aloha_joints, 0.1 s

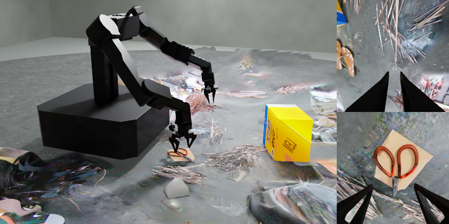R joints -42 10 83 -56 55 64 -13, 386 -93 61, -1 -2 -100, 51 86 -3, 94. L joints 33 -48 -47 68 9 -56 -33, 426 378 182, 19 -7 -98, -97 -18 -18, 25. Camera 901 -1732 893, -32 88 -34, 94 34 0
[0.577, -0.837, -0.813, 1.187, 0.161, -0.982, -0.578, 0.25, -0.730, 0.181, 1.454, -0.984, 0.961, 1.115, -0.229, 0.94]

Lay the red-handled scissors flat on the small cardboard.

[0.577, -0.837, -0.813, 1.187, 0.161, -0.982, -0.578, 0.26, -0.754, 0.310, 1.405, -1.211, 0.921, 1.218, -0.196, 0.95]
